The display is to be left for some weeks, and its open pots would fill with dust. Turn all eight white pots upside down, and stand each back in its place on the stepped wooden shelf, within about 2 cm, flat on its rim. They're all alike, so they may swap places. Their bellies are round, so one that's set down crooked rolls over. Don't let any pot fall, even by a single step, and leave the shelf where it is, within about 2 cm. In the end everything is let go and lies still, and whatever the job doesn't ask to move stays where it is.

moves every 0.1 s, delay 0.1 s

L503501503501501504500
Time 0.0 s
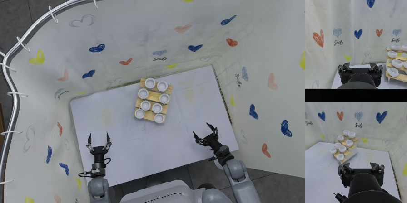C579 R565840286459559569586500551090e618770147 L425840279489528595599500511089e445816120

L506501507503501509500
L513503514504503514500
L520504519504504516500e478507513
L524504523503505516500e477511519
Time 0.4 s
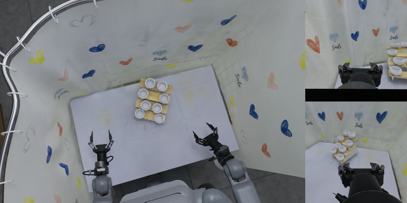C579 R565840286459559569586500551090e618770147 L428840283487522597598516509089e443818123

L528504525501506515500
L521502520501504510500
L521500520501505510500
L524500523501506514500
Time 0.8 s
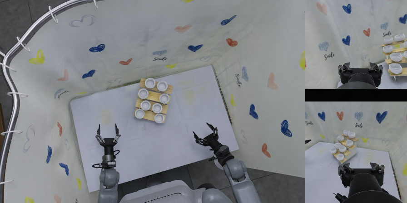C579 R565840286459559569586500551090e618770147 L438840291491517598594535503089e437822130

L520499519501505511500
L521499519500505511500
L524497522499506514500
L521496518499505510500
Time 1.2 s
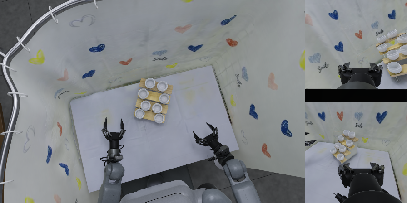C579 R565840286459559569586500551090e618770147 L447840300495515599585552496089e434827139

L520495517499505510500
L525495521499507514500
L520494517500506511500
L519494516499506511500
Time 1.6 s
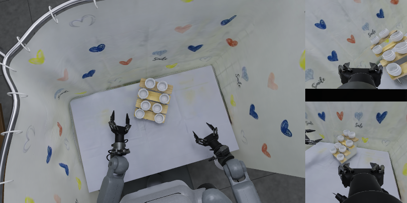C579 R565840286459559569586500551090e618770147 L456837307501515599575566489089e430830150

L524494519498507514500
L518492515499505510500
L518492514499506510500
L523491518498508514500e500505529
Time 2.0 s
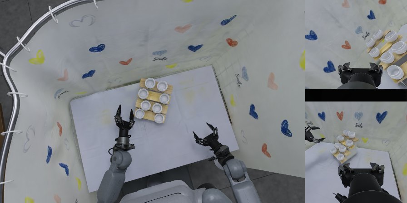C579 R565840286459559569586500551090e618770147 L464835314506518598562577482089e426832160

L517491514499505510500e509506519
L518491513498505509500
L523490517497508515500
L515488513500505510500e504503522
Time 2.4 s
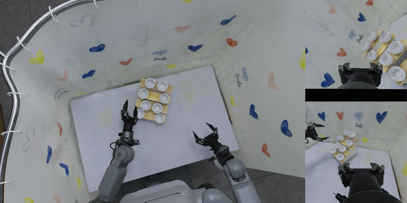C579 R565840286459559569586500551090e618770147 L473832320512523596545586474089e426833170

L515490512499505510500e510504519
L523492514496508513500
L526481519498509516500
L525483517498509517500
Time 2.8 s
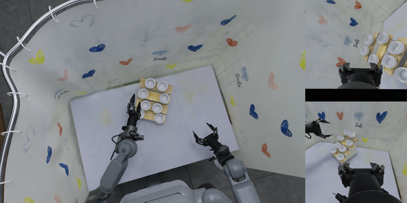C579 R565840286459559569586500551090e618770147 L481827325517529594524591467089e426833184

L525484516497510516500e505494542
L524484515497510516500e509493541
L523484514497509516500
L522485514497509517500
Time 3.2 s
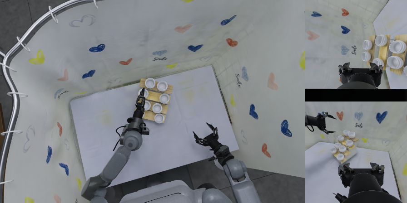C579 R565840286459559569586500551090e618770147 L490822331521539590497592461089e425830202

L522485512497509516500
L520486511498509516500
L519488510498510517500
L518490509497510517500e493469543
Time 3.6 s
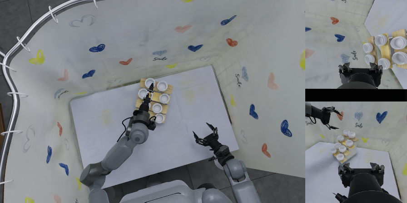C579 R565840286459559569586500551090e618770147 L499817335522548585469586459089e425822219

L516491509497509517500e492465542
L515492508498510517500
L515495506498510517500
L513497505497509517500e498466531
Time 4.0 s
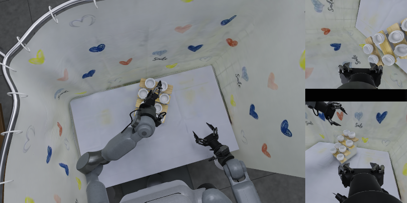C579 R565840286459559569586500551090e618770147 L506814338521557579444573462089e424809235

L512498504497510516500e496462530
L509498505499510517500
L508504502498510517478
L510506500498510517478e501468520
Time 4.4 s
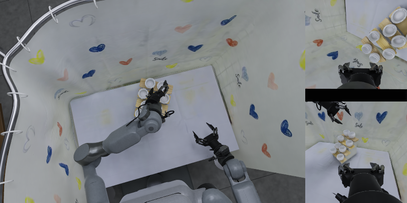C579 R565840286459559569586500551090e618770147 L511814339518565574423556470086e424797245

L506508500499510516485e497465519
L505509500499511517500
L503514498499511517500
L503515497500511516500
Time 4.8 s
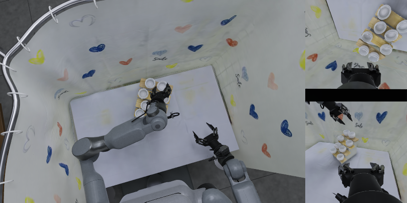C579 R565840286459559569586500551090e618770147 L513818339513570570408535482068e424786252

L501517496500511514500e496477508
L501515497500510511500e495476508
L497512499501508510500
L497508499500504506500
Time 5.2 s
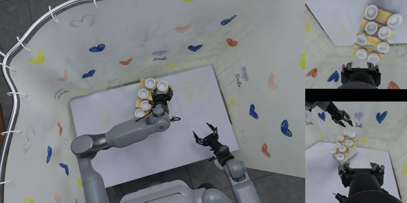C579 R565840286459559569586500551090e618770147 L515824337510572568401517497068e424779255

L498506499500504505500
L499506499501505506500
L499508499501506506500e496487503
L499507498501506506500e496486503
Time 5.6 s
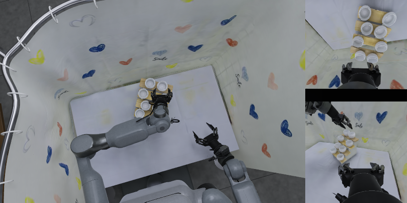C579 R565840286459559569586500551090e618770147 L514827336509573568400509504068e423777255

L497504500501505505500
L499505499501505504500
L498505499502506504500
L499503499501504503500
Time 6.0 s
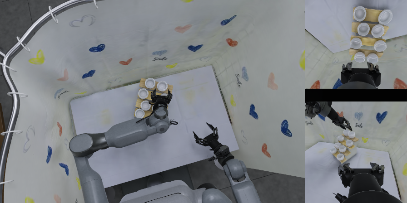C579 R565840286459559569586500551090e618770147 L514829336510572569401502512068e422774256

L498501500
hold
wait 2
R500499498500497499500 L501509507
R499498497500493498500 L502519515
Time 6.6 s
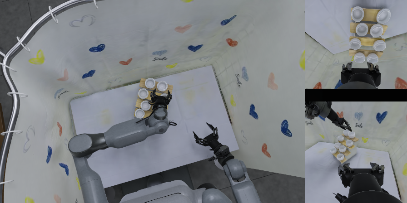C579 R564840285459559569586500551090e618770147 L514830336510572569401500514068e422773256

R500496494500490496500 L501524516
R500494493501488495500 L500522514
R500492493500486495500 L501518511
R501491493499486494500 L502515509
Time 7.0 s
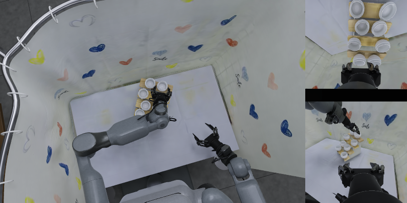C579 R563837283451561562577496564090e622765149 L514838342510572569401500514068e425776256

R501489498500487494500 L501511506e504511498
R500490501500487494500 L501507504e502511497
R500491505499487494500 L502504501
R499492508499487493500 L502501500
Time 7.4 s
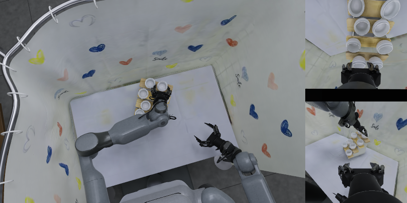C579 R563833282445565552563492577090e627760156 L514842344509572569401499514068e426779256

R499492512499486493500 L502500499500501499485
R499493514499486493500 L502500499500501499485
R499494519498487493500 L501500500500500500490
R498494520497487493500 L500500500500500500493
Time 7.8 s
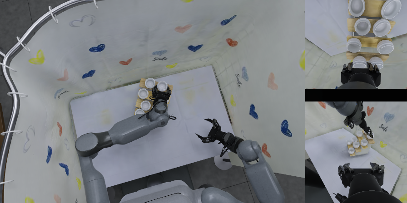C579 R563830286443572539546489588090e635758171 L515842344510572569401500515061e426779256

R497494523497487492500 L500495495500500500493
R498495524497488492500 L499489491500500500493e495504497
R496495526497488492500 L499481486499500499490e491502496
R497496527496489491500e506488563 L499477483499499497490
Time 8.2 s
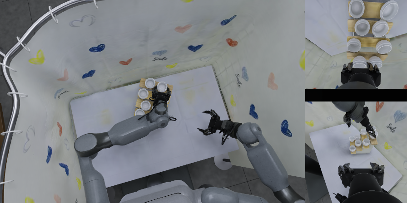C579 R562829294445580526529490595090e642756192 L514839342510572568401500514061e425780255

R495496528495489490500e502489566 L501475482497497492490
R495497528494490490500 L502475483495495487490
R493497530492492492500 L504480489494494485490
R492497530490495492500 L508488492493494484490
